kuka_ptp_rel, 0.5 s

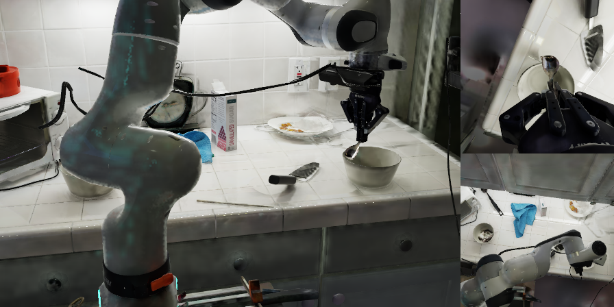R joints -40 20 -27 -101 10 119 -3, 280 -580 126, -1 -2 -100, 91 40 -2, 8. Camera -853 45 572, 90 -23 -36, -25 -97 -1

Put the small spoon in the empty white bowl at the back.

PTP_REL {A1 -1.93, A2 2.94, A3 0.07, A4 4.21, A5 1.16, A6 -1.26, A7 -1.66}
GRIP(0.0)
